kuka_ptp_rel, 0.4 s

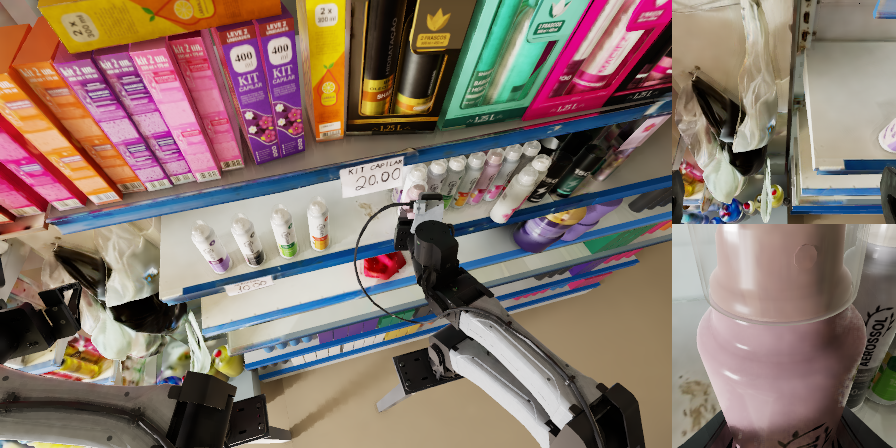R joints 14 39 19 2 27 7, 290 -255 96, 94 -23 -27, -23 -97 1, 44. L joints 70 65 88 -86 51 56, 190 388 253, 83 0 -56, 1 -100 1, 98. Camera -81 18 707, 53 -14 -84, -25 -97 0

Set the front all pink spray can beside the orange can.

R: PTP_REL {A1 14.31, A2 9.42, A3 3.54, A4 2.24, A5 14.02, A6 6.21}
R: GRIP(0.0)
